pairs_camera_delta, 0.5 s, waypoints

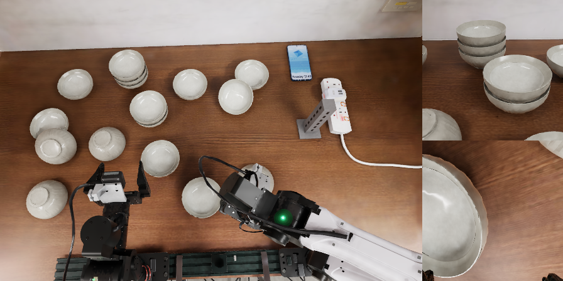R 56 170 668, -31 17 94, 85 48 20, 53. L -225 66 644, -7 -87 48, 100 -5 6, 94. Camera 793, -1 -36 -93

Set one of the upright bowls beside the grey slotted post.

R: position x=-15 y=+0 z=-6 rotation rx=-2.6 ry=+1.7 rz=+4.4 grip=-1
